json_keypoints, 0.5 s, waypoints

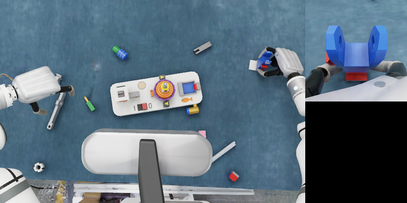R 505 -334 31, 12 70 -71, 99 -17 0, 35, tips -2 91 128, -16 122 152, -14 79 81, -30 80 71, -46 83 61. L 331 315 222, -40 -31 -86, 61 -79 1, 77, tips 3 73 140, 17 144 150, 18 80 82, 34 81 71, 54 79 71. Camera 199 41 1120, 15 0 -99, 1 -100 0
{"right": {"points": [491.1, -417.9, 116.0, 478.2, -329.5, 31.3, 532.4, -338.8, 31.1], "thumb": [-2.0, 91.4, 128.2], "index": [-15.9, 121.8, 151.9], "middle": [-13.9, 79.2, 80.8], "ring": [-30.3, 79.7, 70.6], "little": [-45.9, 83.1, 61.0]}, "left": {"points": [378.6, 352.8, 325.1, 360.8, 276.6, 222.0, 301.6, 353.7, 221.1], "thumb": [3.3, 73.2, 139.8], "index": [17.2, 143.6, 150.1], "middle": [18.0, 79.6, 81.5], "ring": [33.5, 80.8, 70.6], "little": [54.3, 79.0, 70.8]}}

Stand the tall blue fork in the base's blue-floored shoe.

{"right": {"points": [489.6, -417.3, 128.8, 494.2, -331.6, 44.3, 513.9, -335.0, 44.3], "index": [-15.9, 121.5, 151.8], "little": [-45.9, 83.1, 61.1]}, "left": {"points": [378.3, 353.0, 325.3, 362.6, 275.1, 222.0, 299.7, 354.8, 221.3], "thumb": [3.1, 74.1, 139.3], "index": [17.5, 142.1, 150.2]}}
